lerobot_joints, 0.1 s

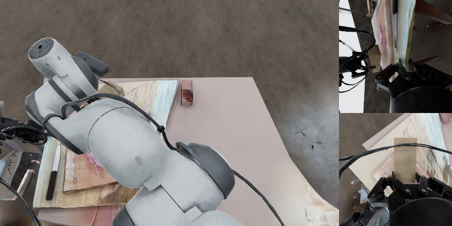R joints 46 62 -12 -50 -3 115 -104, 657 227 102, 19 -14 -97, -56 -83 0, 69. L joints 27 60 10 -77 -56 89 58, 590 410 11, 5 -87 -50, -3 49 -87, 30. Camera 119 -25 853, 56 -1 -83, -1 -100 0
{"right_j1.pos": 45.6, "right_j2.pos": 62.0, "right_j3.pos": -12.0, "right_j4.pos": -49.8, "right_j5.pos": -3.2, "right_j6.pos": 115.1, "right_j7.pos": -103.6, "right_grip.pos": 79, "left_j1.pos": 27.2, "left_j2.pos": 60.4, "left_j3.pos": 9.8, "left_j4.pos": -76.8, "left_j5.pos": -55.8, "left_j6.pos": 88.9, "left_j7.pos": 57.8, "left_grip.pos": 35}

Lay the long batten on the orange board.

{"right_j1.pos": 47.8, "right_j2.pos": 59.4, "right_j3.pos": -12.0, "right_j4.pos": -54.1, "right_j5.pos": -4.0, "right_j6.pos": 117.0, "right_j7.pos": -103.3, "right_grip.pos": 33, "left_j1.pos": 27.2, "left_j2.pos": 60.4, "left_j3.pos": 9.8, "left_j4.pos": -76.8, "left_j5.pos": -55.8, "left_j6.pos": 88.9, "left_j7.pos": 57.8, "left_grip.pos": 0}
